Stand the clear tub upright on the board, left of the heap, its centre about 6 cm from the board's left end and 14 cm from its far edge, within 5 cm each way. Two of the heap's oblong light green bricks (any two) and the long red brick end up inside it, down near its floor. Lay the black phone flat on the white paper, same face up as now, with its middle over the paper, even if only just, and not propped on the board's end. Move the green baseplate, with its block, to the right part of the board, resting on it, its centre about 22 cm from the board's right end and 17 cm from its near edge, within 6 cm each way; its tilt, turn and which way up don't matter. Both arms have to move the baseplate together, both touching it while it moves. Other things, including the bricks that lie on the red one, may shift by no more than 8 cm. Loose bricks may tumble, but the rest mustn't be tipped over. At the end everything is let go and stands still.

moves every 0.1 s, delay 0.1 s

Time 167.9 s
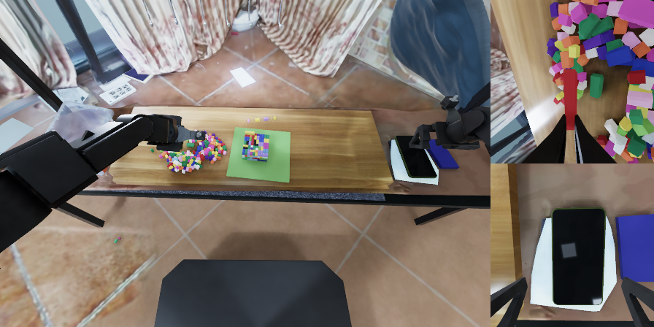C561 R641639344499597526600501498100e623570259 L448646357504584555491555417008e405570278

L500501496
L499501497
L499501497
L499502496
L498502496
L498504496
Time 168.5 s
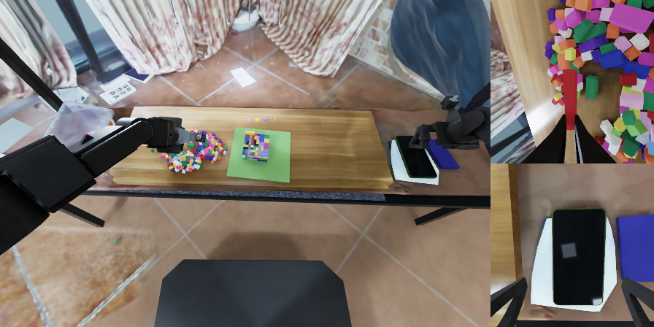C561 R641639344499597526600501498100e623570259 L449645357505583555491555417008e404571277

L498503497
L500502499
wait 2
L494489499499494497500
L489477498498488494500
L477465499498482490500
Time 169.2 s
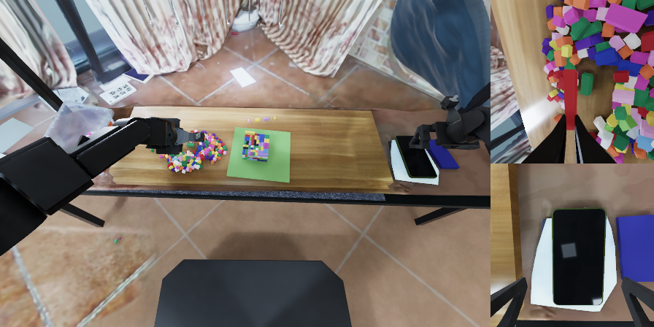C561 R641639344499597526600501498100e623570259 L447642355504585553502553415008e401571274

L469461497497477487500
L463471496498475488500
L464482495497475488500
L465491491495475486500
L462492492496475487500
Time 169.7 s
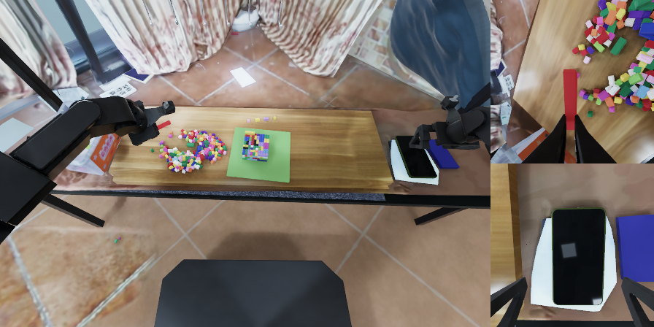C561 R641639344499597526600501498100e623570259 L431629353503589546551538423008e393570263

L457491492496474488500
L457492492496473487500
L458493493495473487500
L457495492494474488500
L450498494496476489500
